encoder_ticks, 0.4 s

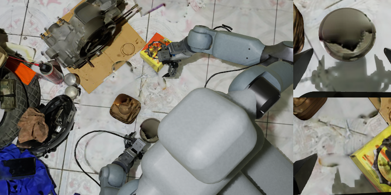R joints -72 43 6 96 4 -24 -40, 329 -203 116, 23 46 -85, 88 -48 -2, 100. L joints 86 -50 4 -95 13 1 34, 145 64 59, 10 -66 -74, -99 -14 0, 100. Camera 78 116 1739, 12 -11 -99, -69 -72 0
1224,2543,2113,3136,2094,1773,1587,100,3027,1477,2092,971,2201,2059,2438,100

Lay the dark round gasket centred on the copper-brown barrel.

1258,2562,2138,3085,2107,1737,1599,101,3027,1477,2092,971,2201,2059,2438,101
